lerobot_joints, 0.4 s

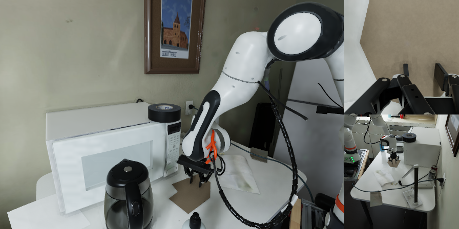R joints 21 30 -22 -137 29 165 56, 488 -55 14, 3 -2 -100, 99 13 3, 43. Camera 191 545 551, 58 -76 -30, -79 -61 4
{"j1.pos": 21.0, "j2.pos": 30.0, "j3.pos": -21.8, "j4.pos": -136.7, "j5.pos": 28.8, "j6.pos": 165.0, "j7.pos": 56.1, "grip.pos": 48}

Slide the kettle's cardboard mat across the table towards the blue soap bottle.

{"j1.pos": 23.3, "j2.pos": 28.8, "j3.pos": -20.4, "j4.pos": -140.1, "j5.pos": 29.7, "j6.pos": 165.3, "j7.pos": 58.4, "grip.pos": 48}
